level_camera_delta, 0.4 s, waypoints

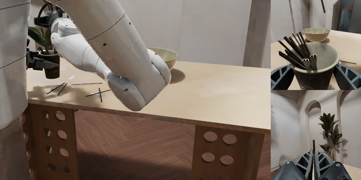R -296 163 1103, -43 -17 89, 89 10 45, 3. L -304 347 1095, 88 26 40, 42 0 -91, 63. Camera 450, 0 38 92, 100 0 0

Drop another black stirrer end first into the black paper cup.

R485545490501499500498 L500501500500500500494
